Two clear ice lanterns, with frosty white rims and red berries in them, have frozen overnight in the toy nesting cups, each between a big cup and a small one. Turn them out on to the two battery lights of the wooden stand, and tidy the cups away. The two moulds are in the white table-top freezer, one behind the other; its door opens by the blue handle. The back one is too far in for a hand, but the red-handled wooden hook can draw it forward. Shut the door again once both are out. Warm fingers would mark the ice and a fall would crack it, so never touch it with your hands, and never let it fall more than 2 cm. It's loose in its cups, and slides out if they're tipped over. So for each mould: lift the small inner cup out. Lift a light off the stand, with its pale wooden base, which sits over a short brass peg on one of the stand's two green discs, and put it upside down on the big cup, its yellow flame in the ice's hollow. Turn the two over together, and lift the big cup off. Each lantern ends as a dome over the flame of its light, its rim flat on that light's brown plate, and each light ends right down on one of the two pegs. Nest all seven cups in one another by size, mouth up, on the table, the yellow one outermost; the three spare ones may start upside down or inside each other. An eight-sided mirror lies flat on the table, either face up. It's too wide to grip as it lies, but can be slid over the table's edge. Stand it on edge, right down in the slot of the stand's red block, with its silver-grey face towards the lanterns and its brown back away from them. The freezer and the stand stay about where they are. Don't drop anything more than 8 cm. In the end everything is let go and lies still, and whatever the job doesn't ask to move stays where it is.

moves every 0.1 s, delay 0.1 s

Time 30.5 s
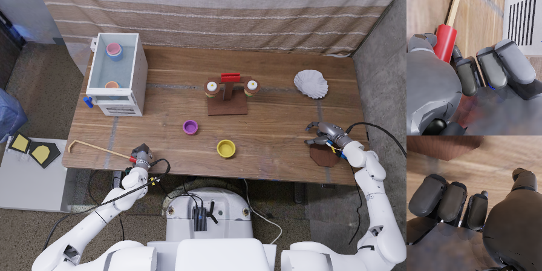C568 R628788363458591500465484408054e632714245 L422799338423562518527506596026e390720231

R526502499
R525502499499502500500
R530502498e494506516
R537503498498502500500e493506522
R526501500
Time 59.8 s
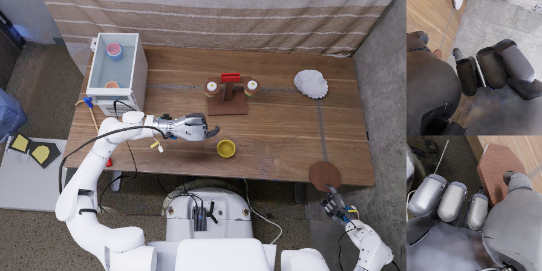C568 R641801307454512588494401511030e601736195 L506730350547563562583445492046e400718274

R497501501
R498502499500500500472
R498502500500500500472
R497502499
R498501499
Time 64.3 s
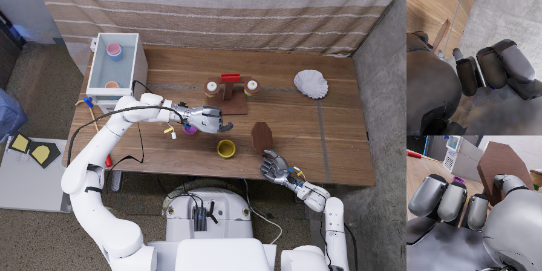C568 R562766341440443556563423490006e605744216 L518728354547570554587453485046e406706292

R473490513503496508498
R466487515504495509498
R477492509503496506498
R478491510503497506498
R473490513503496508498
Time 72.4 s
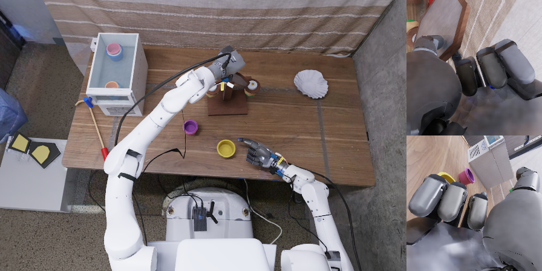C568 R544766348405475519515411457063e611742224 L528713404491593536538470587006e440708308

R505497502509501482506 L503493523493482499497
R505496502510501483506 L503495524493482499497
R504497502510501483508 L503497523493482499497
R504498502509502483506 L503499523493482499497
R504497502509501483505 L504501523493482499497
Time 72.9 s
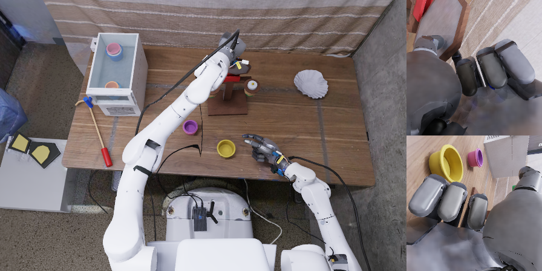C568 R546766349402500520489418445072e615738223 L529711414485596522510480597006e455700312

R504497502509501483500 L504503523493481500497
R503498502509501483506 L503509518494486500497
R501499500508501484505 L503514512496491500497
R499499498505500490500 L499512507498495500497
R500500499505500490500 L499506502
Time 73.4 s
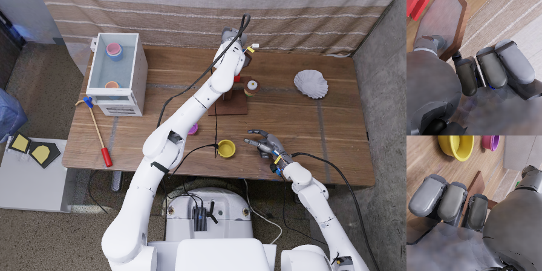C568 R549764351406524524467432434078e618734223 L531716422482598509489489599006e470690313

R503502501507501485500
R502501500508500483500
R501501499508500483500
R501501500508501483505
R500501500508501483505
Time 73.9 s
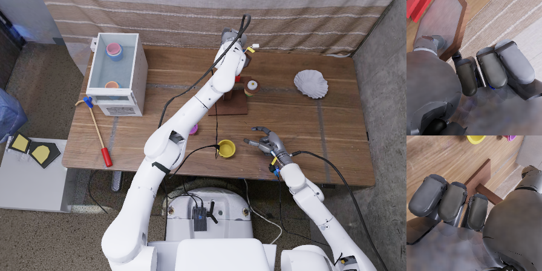C568 R552764353419549532446458427081e622731225 L531716422482598509489489599006e471690313

R500500500508500483500
R500500500508500483500
R501500501508500483500
R500501501508500484500
R500501501508500483500
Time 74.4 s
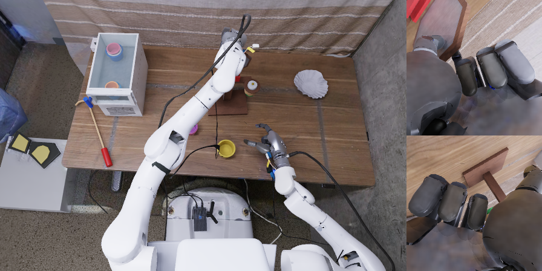C568 R555763354438566543435489425082e625728230 L531716422482598509489489599006e471690313

R500502500508500483500
R498502499504500491500
R496504497
R498502499
hold
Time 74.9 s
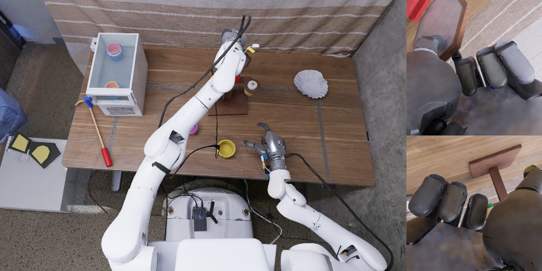C568 R554764354446570546435500424082e625728234 L531716422482598509489488599006e471690313

hold
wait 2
L500503501498501500497
L499506501496503499497
L498507501495504499497
L497506502495504499497
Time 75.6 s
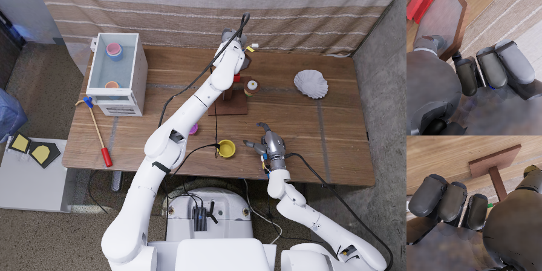C568 R554764354446570546435500424082e625728234 L531719422483598505493494600006e471688313

L497503502497502499497
hold
hold
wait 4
L501500498498501501497
L501499498497501502497
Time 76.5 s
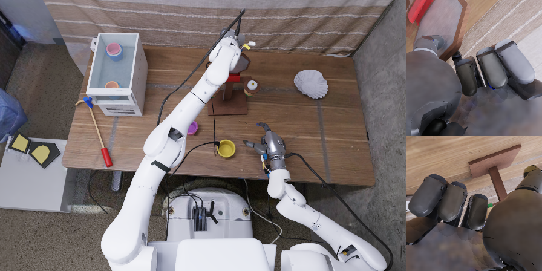C568 R554764354446570546435500424082e625728234 L531719422483599502495497600006e472686313

L500499499
hold
L499503499
L499505499
L499506499
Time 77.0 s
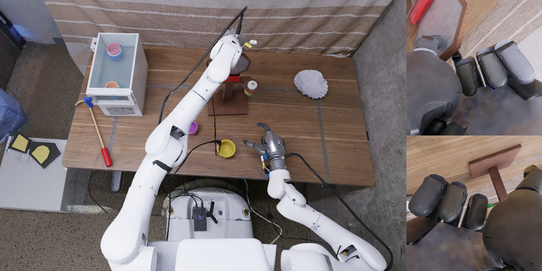C568 R554764354446570546435500424082e625728234 L531719422482598502496498600006e473684313

L498507500
L498506500
L498506500
L498505500
L498504500
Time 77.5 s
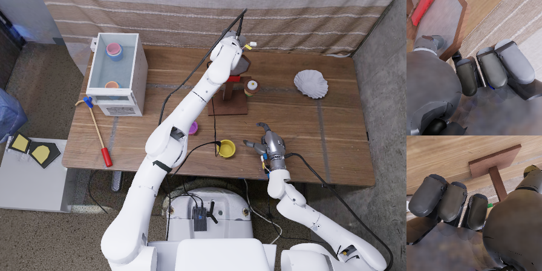C568 R554764354446570546435500424082e625728234 L531720422482598501496498600006e473685313

L498503500
L499503500
L499503500
L499502500
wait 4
L499504500
L499507500500500499497
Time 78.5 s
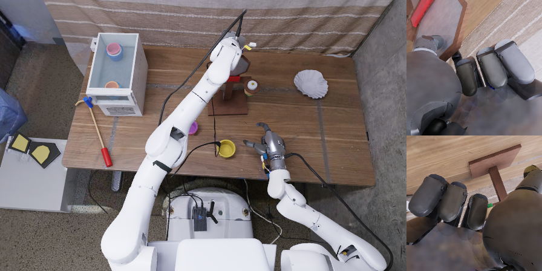C568 R554764354446570546435500424082e625728234 L530722422482598501495498600006e472687313

L498509500500500495497
L497510500500500492497
L497508500500500493497
L498507499500500496497
L500505499500500496497
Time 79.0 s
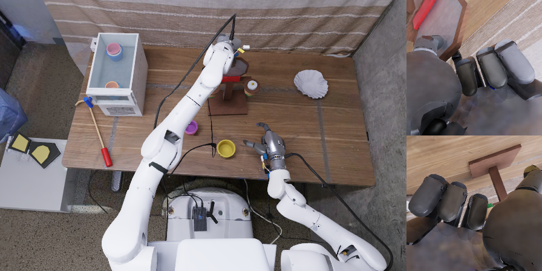C568 R554764354446570546435500424082e625728234 L529726422490600501495499600006e468692313

L501504499
L501505500
L502506500
L501505500
L501502499500500500537
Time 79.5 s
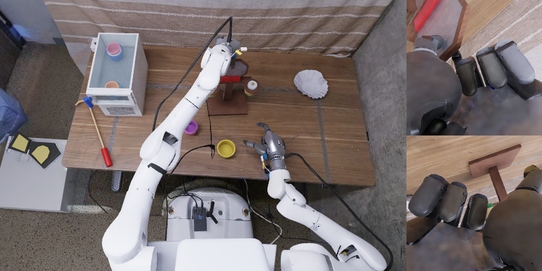C568 R554764354446570546435500424082e625728234 L529728422493600501494499600006e467695313

L501500499500500500537
L501500499500500500524
hold
hold
hold
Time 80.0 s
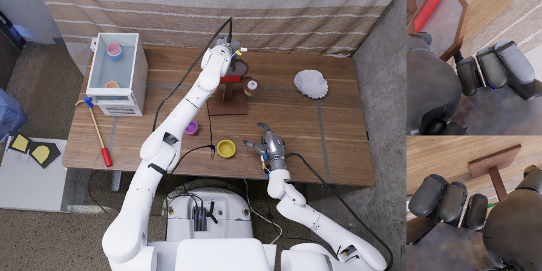C568 R554764354446570546435500424082e625728234 L529728422493600500494499600037e467693313

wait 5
L500486500
L501471500
L502457502
L502454502
L487466498502500498500
L473478494502499496500
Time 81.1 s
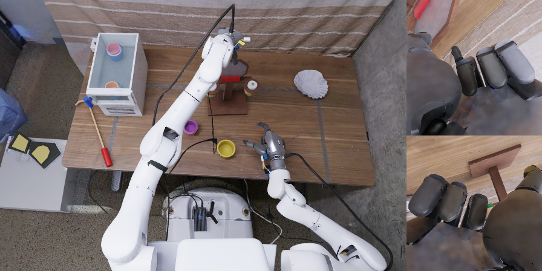C568 R554764354446570546435500424082e625728234 L527711420494600501495498600037e464691314

L469490495501498496500
L469500494501498495500
L468503491501499494500
L461508491500498494500
L473506495500499497500e472514495
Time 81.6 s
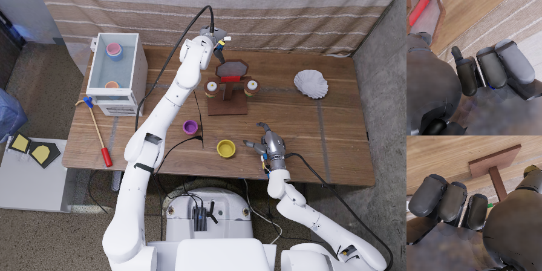C568 R554764354446570546435500424082e625728234 L512712417502600502492498600037e450700312

L474506494501499497500e472513493
L469505492502499496500
L462506492501498495500
L474505495501498496500
L475504494501499496500
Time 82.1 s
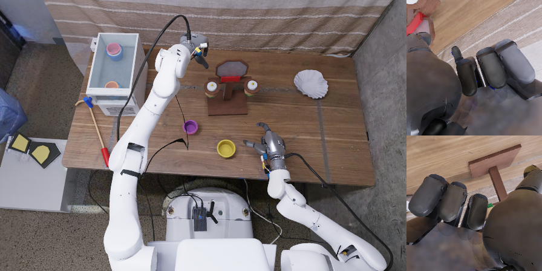C568 R554764354446570546435500424082e625728234 L499714414508600504490497599037e437707308

L470505492501499495500
L460507492501497495500
L473505495501498497500e476507487
L474505494501499497500e475505487
L468505493501499496500
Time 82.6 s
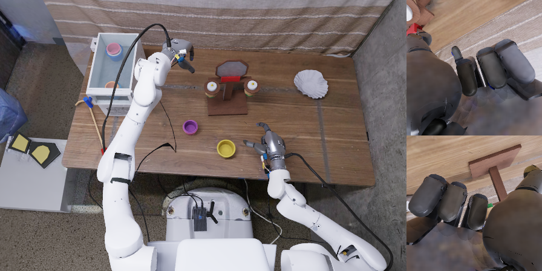C568 R554764354446570546435500424082e625728234 L485716410516599505488497599037e426714301

L460506492501498495500
L473504495501498497500
L473504494501498497496
L470504492502499496500
L460507491502498495500
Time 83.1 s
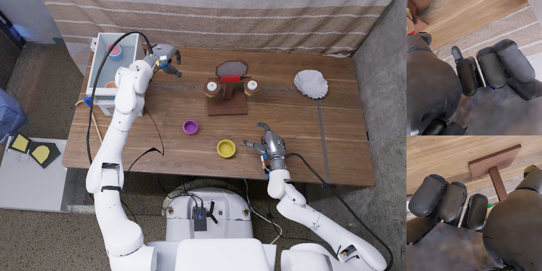C568 R554764354446570546435500424082e625728234 L472718407523597506486497599036e418717294

L472505494501498497500
L472505494500498497500
L470504492501499495500
L460506492501498495500
L472505494501498497500
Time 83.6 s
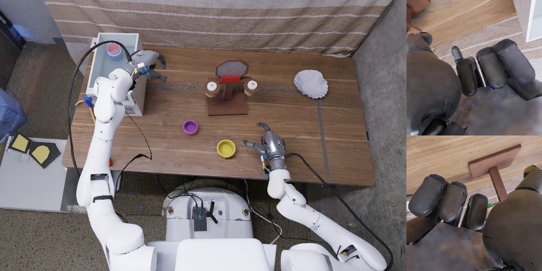C568 R554764354446570546435500424082e625728234 L458721403530595508484497599036e411721286

L471506494501498497500
L469505492501499495500
L459507492501497495500
L470506495500497497500e488499485
L472506494500498497500e488498485
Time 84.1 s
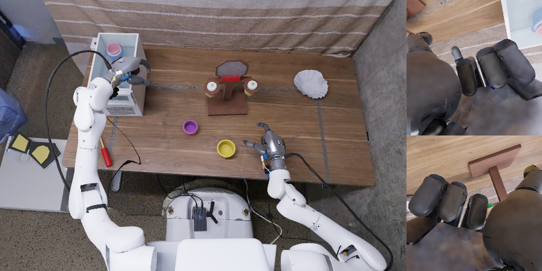C568 R554764354446570546435500424082e625728234 L444723400536593510481497598036e405723277

L468505492501499496500
L459508491501497495500
L470506495501498497500
L471506494500498497500
L468504492501498495500
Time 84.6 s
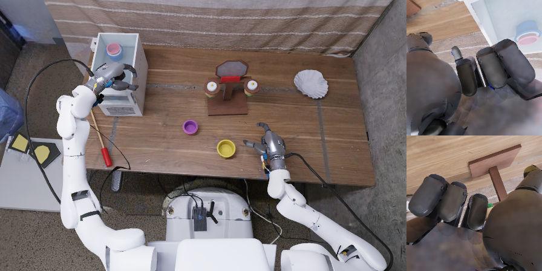C568 R554764354446570546435500424082e625728234 L429726396543590512480497598036e401723271

L459506491501497495500
L471505494501498497500
L472505494501498496500
L469504492501499495500
L459507491500497495500
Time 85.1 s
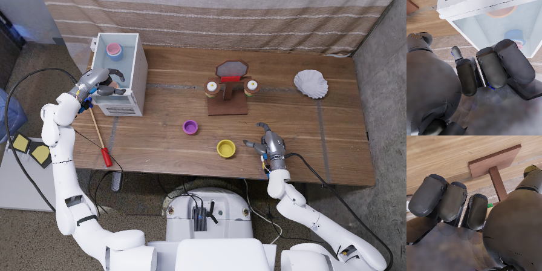C568 R554764354446570546435500424082e625728234 L414728392549586514477497597036e398722267

L471504494500498497500
L473504494501498497500
L469504492501498495500
L460506491501497494500
L472504494501498497500
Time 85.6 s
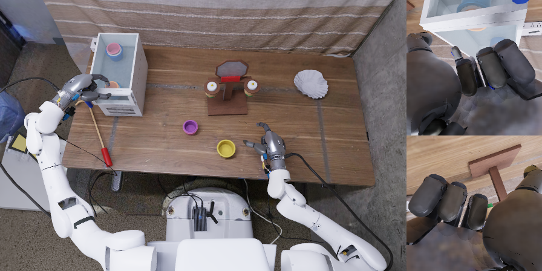C568 R554764354446570546435500424082e625728234 L400731389555582516475499597036e397720267

L472502495501498497500
L468502493501499495500
L463504492501498495500
L473501495501498496500
L478499496501498497500
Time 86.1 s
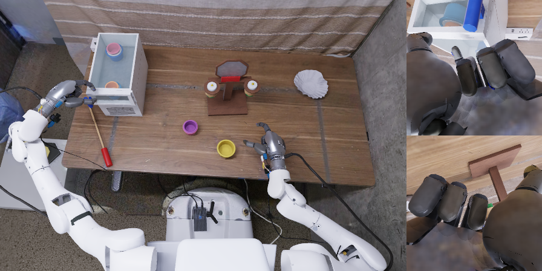C568 R554764354446570546435500424082e625728234 L387734386560578517473499596036e396715271

L480500496501499497500
L480500496501499497500
L484499498501499497500
L487497499
L489497499e499482513
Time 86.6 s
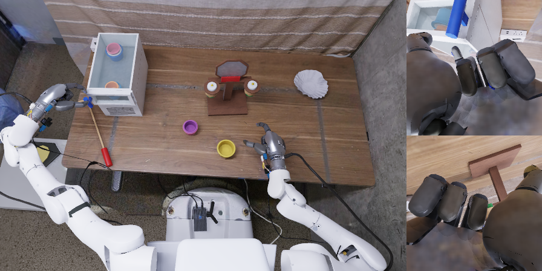C568 R554764354446570546435500424082e625728234 L380735384563576518473500596036e396707278

L490496499501499499500e499482512
L490498499501498499500e500484510
L491497500
L492490502504499496500
L494494501502500497500
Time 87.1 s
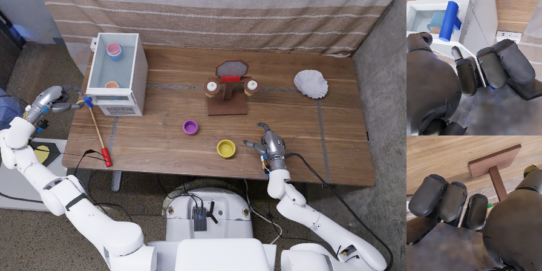C568 R554764354446570546435500424082e625728234 L376735383563575520470500595036e396702282

L496498500
L498498501
L498498501
L498499501
hold
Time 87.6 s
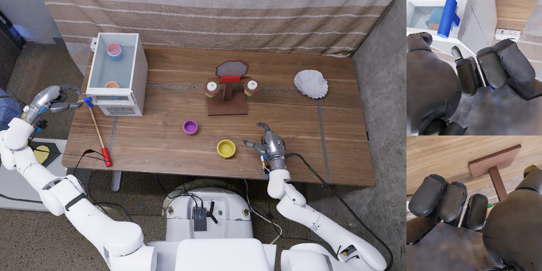C568 R554764354446570546435500424082e625728234 L376735383563575521469499595036e396702281

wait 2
L502498500500500500500
L504496500
L506496500
L507495500e502542472
L506497500500495500500e503559456
L508506494499493501500e503557450
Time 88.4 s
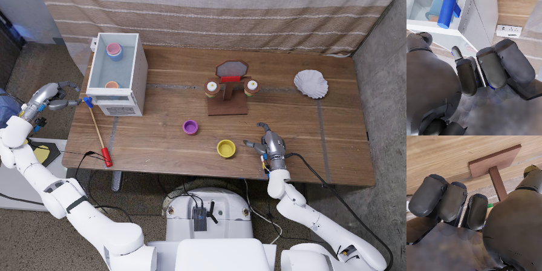C568 R554764354446570546435500424083e625728234 L377730385563574524465498594036e396710274

L506511492498491501500
L503511492498491501500
L501508494499491501500
L501507495499491501500
L501506496500490500500
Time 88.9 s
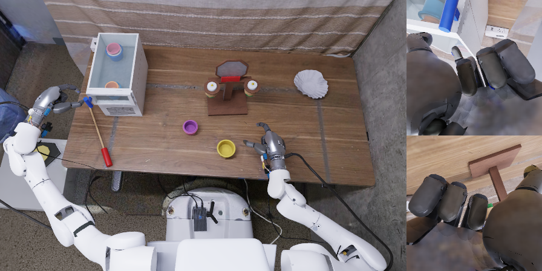C568 R554764354446570546435500424083e625728234 L377733383557575534450499587036e399727258

L501505497500490500500
L501505496499490500500
L500503496500490500500
L501502497500495500500
L502502498
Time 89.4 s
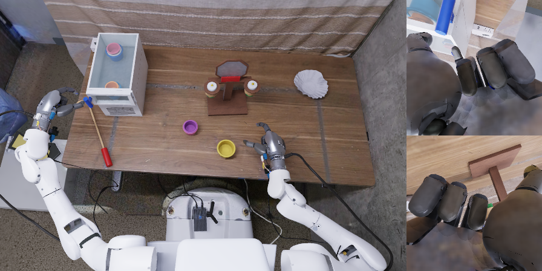C568 R554764354446570546435500424083e625728234 L377734382552575541438499579036e402733251

hold
hold
L506508504500501499495
L511514508500502499495
L510519508
L505519505
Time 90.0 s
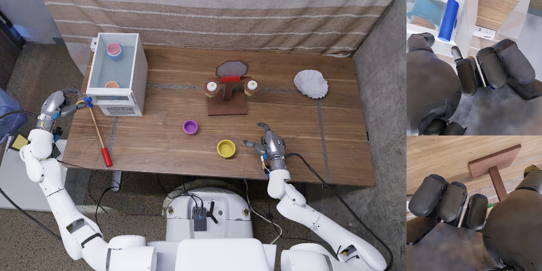C568 R554764354446570546435500424083e625728234 L379738384553575540440499580031e403734251

L505514502500500499495
L508509500500500499495
L508505495
L507503490499500501500
L507502482
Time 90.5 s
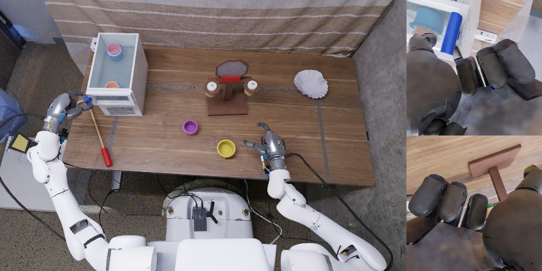C568 R554764354446570546435500424083e625728234 L382742382553575541439500580026e405737246

L509501475499499501500
L513502469
L516502466499499501500
L513503473
L516503474498499501500
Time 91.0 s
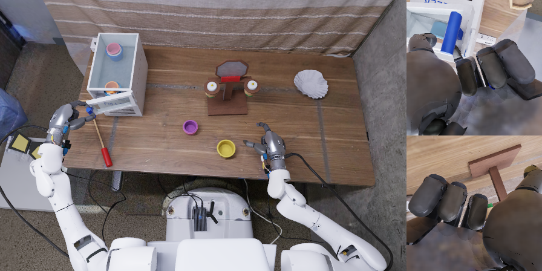C568 R554764354446570546435500424083e625728234 L387742370551576541438499579025e408741235

L520502471498498501500e510504466
L521502472e510503466
L523502473499499502500
L526502474
L526502477499499501500
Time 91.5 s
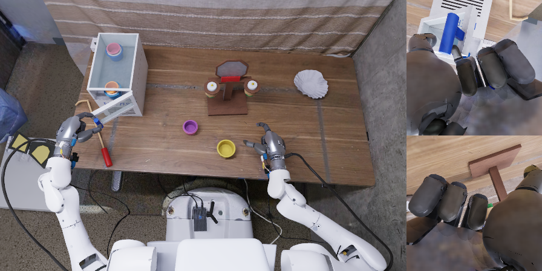C568 R554764354446570546435500424083e625728234 L399742356548578540436499577025e415743220

L528502480498499501500
L531501481
L532501483499500501500
L534501486499499501500
L537501488
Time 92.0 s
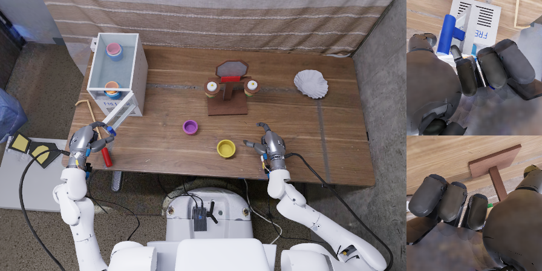C568 R554764354446570546435500424083e625728234 L412742348545580540434499575025e422744210

L537501490499500500500
L537501494499500501500
L538501497499500501500
L539500498499500500500
L525500498
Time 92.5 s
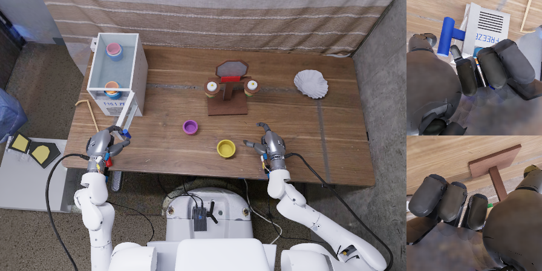C568 R554764354446570546435500424083e625728234 L427742345542581540433499574025e426745206

L521500500
L518500502
L520500502499500500500
L518499502e497500503
L515499501
